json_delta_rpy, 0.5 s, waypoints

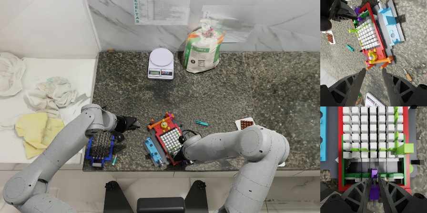R 371 -127 52, 22 12 -97, 47 -88 0, 15. L 447 91 213, 21 -59 -78, -4 79 -61, 33. Camera 8 12 1236, 47 -2 -88, -2 -100 2

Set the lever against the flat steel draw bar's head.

{"right": {"position": {"x": 26.1, "y": -21.8, "z": 54.0}, "rotation": {"roll": 0.6, "pitch": -3.3, "yaw": -7.4}, "grip": 0.84}, "left": {"position": {"x": -2.9, "y": -15.1, "z": -6.3}, "rotation": {"roll": -3.4, "pitch": -10.9, "yaw": -5.5}, "grip": 0.33}}
